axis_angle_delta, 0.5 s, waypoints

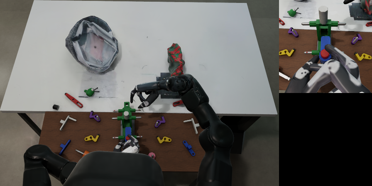R 484 -7 186, -74 62 -26, 64 76 0, 32, tips -75 87 152, -81 139 161, -83 101 130, -110 121 131, -96 103 84. L 346 14 152, 71 6 -70, 9 -100 0, 22, tips 65 98 154, 69 143 159, 74 111 130, 101 133 132, 88 112 84. Camera 28 -40 1102, 49 2 -87, 5 -100 1

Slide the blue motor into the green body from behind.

right position: 0.1 0.0 0.0; rotation: -0.11 0.67 -0.73 0.4; gripper: 3.9; thumb: 0.0 0.1 0.0; index: 0.0 -0.1 0.0
left position: 0.4 0.4 -1.5; rotation: 0.01 0.24 0.97 1.6; gripper: 0.0; index: 0.0 0.0 0.0
